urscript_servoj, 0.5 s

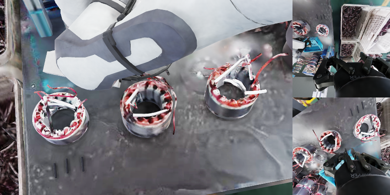R joints 22 8 14 -130 -6 138 68, 430 5 143, 1 -3 -100, 48 88 -2, 23. L joints 1 -63 8 -160 5 126 4, 348 353 394, 47 0 -88, 2 100 1, 88. Camera -1 4 856, 44 -8 -89, -25 -97 -3
servoj([0.3814, 0.1449, 0.2489, -2.2745, -0.1069, 2.4114, 1.1886]) # right
rq_move(188) # right
servoj([0.0171, -1.0985, 0.1314, -2.7986, 0.0941, 2.1915, 0.0681]) # left
rq_move(0) # left

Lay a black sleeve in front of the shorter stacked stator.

servoj([0.3194, 0.2227, 0.1931, -2.1551, -0.0805, 2.3423, 1.1452]) # right
rq_move(187) # right
